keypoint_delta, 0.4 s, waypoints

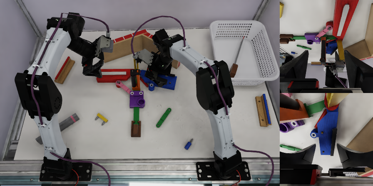R 68 883 587, -33 94 8, 24 0 97, 82. L -182 756 563, 64 77 0, 1 0 100, 87. Camera 929, -3 87 50, 100 3 0

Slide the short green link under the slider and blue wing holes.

R501503503499500506497499497 L500500500500500504500500495
